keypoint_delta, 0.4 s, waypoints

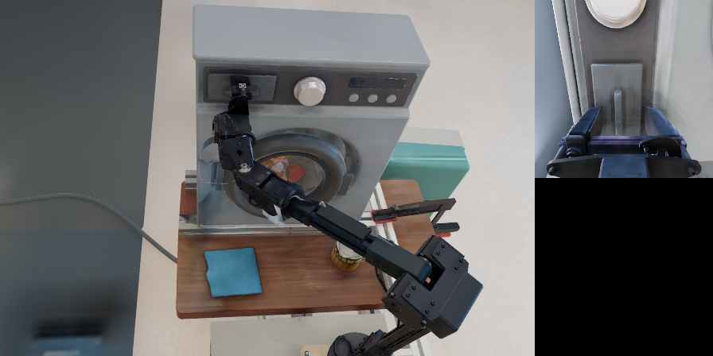R 13 502 550, -10 2 99, -1 100 -2, 47. Camera 922, 9 78 61, 99 -11 0

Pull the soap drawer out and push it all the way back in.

R511502477504494500506503501
